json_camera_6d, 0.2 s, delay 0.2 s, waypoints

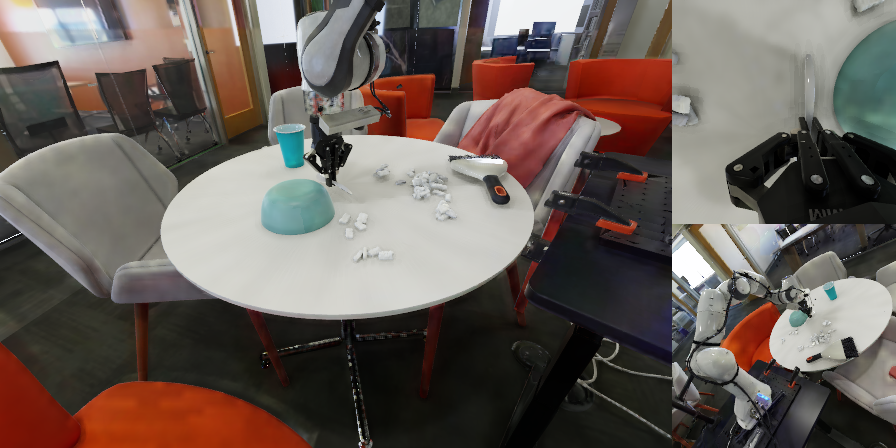R -12 -109 753, 8 84 53, -81 37 -45, 9. Camera 347, -6 -84 -54
{"arm": {"position": [-0.012, -0.109, 0.753], "rotation": [0.577, 0.393, -0.716, -0.812, 0.366, -0.454], "gripper": 0.009}}

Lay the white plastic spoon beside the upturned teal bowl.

{"arm": {"position": [-0.020, -0.094, 0.770], "rotation": [0.590, 0.399, -0.702, -0.805, 0.356, -0.474], "gripper": 0.028}}
